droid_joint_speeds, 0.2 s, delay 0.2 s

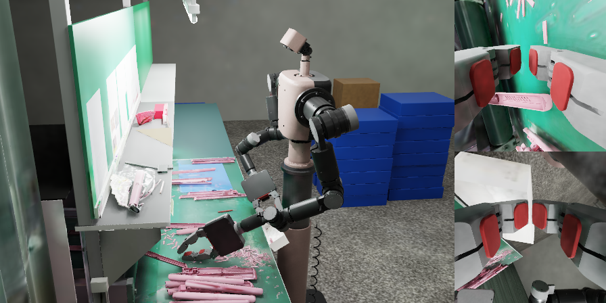R joints -97 106 -143 85 30 -72 -32, 108 88 15, -33 69 -65, -87 4 48, 9. L joints -71 -93 108 -78 62 5 37, 551 289 19, 82 -24 -52, -47 22 -85, 22. Camera 533 1834 1027, -10 -93 -34, -99 11 0

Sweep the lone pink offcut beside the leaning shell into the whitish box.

[0.00, 0.00, 0.00, 0.00, 0.00, 0.00, 0.00, 0.92, -0.05, 0.06, 0.01, 0.07, -0.04, -0.11, 0.01, 0.79]
